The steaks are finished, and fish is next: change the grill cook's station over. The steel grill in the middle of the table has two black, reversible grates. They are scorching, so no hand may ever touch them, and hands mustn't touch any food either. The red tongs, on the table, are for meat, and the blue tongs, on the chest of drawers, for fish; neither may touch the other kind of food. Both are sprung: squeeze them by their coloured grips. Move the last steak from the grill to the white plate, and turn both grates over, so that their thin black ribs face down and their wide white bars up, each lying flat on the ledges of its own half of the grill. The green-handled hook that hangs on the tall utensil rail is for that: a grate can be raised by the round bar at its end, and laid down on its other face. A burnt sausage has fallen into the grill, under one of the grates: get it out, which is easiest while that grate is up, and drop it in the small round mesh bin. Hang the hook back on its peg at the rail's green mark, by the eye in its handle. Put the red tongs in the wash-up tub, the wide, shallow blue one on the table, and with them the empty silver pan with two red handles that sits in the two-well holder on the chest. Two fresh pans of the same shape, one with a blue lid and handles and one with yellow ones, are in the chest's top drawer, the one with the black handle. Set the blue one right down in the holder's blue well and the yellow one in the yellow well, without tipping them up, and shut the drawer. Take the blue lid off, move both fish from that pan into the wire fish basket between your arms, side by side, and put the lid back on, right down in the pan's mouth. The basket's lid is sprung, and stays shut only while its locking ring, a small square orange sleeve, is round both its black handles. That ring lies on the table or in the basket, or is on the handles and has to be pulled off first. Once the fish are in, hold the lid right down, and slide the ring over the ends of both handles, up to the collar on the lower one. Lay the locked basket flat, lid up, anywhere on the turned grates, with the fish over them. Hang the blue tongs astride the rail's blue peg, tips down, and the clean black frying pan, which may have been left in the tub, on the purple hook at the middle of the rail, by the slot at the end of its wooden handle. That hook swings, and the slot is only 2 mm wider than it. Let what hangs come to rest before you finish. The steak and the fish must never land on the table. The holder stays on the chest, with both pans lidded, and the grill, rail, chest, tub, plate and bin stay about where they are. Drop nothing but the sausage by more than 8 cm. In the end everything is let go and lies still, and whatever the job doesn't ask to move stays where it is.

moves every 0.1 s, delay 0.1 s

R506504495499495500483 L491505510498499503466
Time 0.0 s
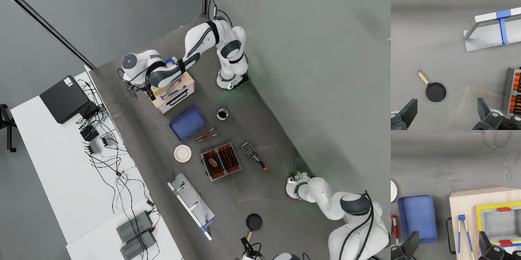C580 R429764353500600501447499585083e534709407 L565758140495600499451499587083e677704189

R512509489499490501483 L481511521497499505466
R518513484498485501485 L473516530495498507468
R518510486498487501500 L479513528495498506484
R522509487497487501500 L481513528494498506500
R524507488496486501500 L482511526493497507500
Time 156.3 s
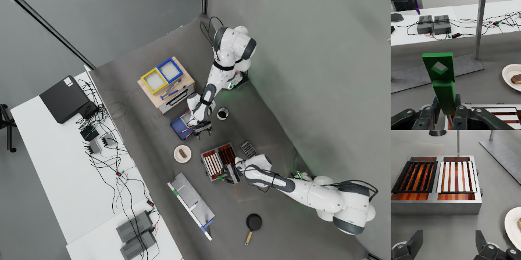C580 R516838293524570433407497463075e547707399 L538819222427560466460503592020e666706201

L497511517502502497490
L497510517502502498490
L496510517502502498490
L496510517502502498490
L496509517502502498490
L496509517502502498490
L496509517502502498490
L496509517502502498490
L495509517502502498490
L495509515502501498490
L494507511
L493505508
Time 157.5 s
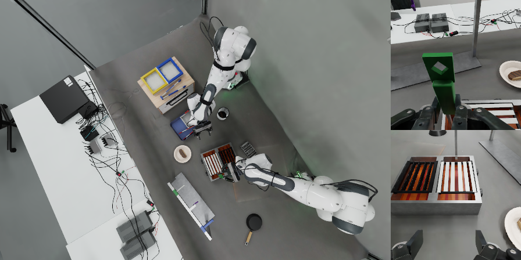C580 R516838293524570433407497463075e547707399 L539820225427561468462503592020e666707202

L493503506
L493503506
L494503506
L494503506
L494503506
L494503506
L494503506
L494504506
L495504505
L497504503
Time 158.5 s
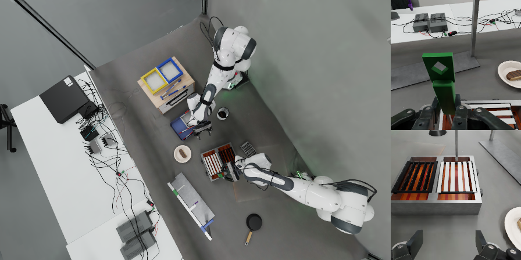C580 R516838293524570433407497463075e547707399 L538820226427561468462503592020e665707202

L498503501
L499502501
hold
hold
R494493506507504502460 L499492500
R488485511514507503460 L500483500
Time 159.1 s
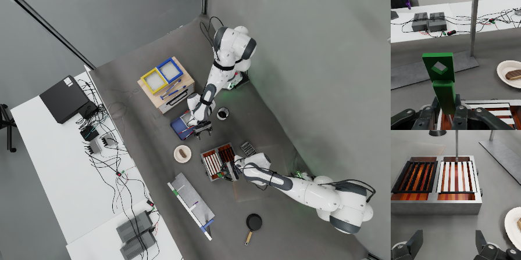C580 R515838293524570433407497464073e548707400 L537821226428561468461502592020e664707202

R483478516520510505460 L502476505
R483470516521511507468 L507471509
R486471515519511507485 L515474521
R489475515516510506491 L522479530
R489480515515509506500 L527485537
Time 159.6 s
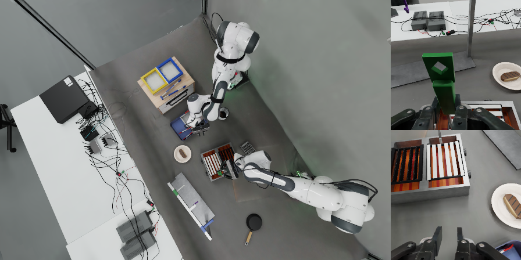C580 R509830299513587453403501475023e551705407 L538815233429563470461500592020e666707203

R487485516514509506500 L531489538497500501490
R485487516513509505500 L532491537496500501490
R485487516513509504500 L532491535497499501490
R485487517512510504500 L531491533497499501490
R484486516512511505500 L529491533498498501490
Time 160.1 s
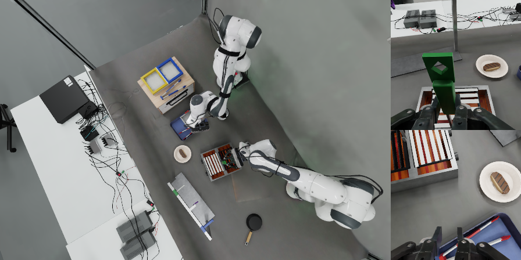C580 R504826306502595469401498488023e554704413 L547815251428563471463501593020e668706206

R484486515511511505500 L528490534498498502490
R481486519512513506500 L525494534498498502490
R478486523512516507500 L523498535499498502490
R474487528512519508500 L516509523499497502490
R473489532511520509500 L508520511500497501490
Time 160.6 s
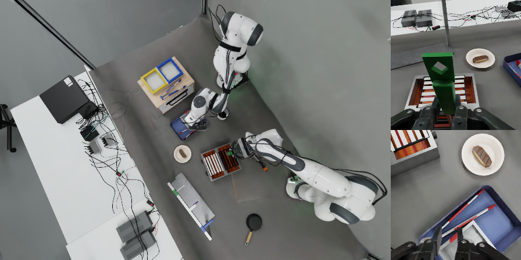C580 R497823316491598485401492506023e556703416 L556814265427562470464502593020e669707210

R473490534510521510500 L502520502500497500490
R473492536510522510500 L497514498
R474493537509522510500 L494505498
R475494538509522510500 L494499498499499503490
R475495539509522511500 L494496497499499503490
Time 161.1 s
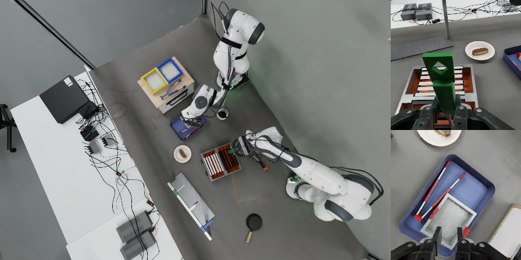C580 R487821331478598504408478533023e558703419 L558820266430564470462502593020e666708211

R476495540509522511500 L495496497499499503490
R476495539509522511500 L495496497499499503490
R476495539509522511500 L495496496499499503490
R483495525506515508500 L495497496499499503490
R483494521506513508500 L496497497499500503490
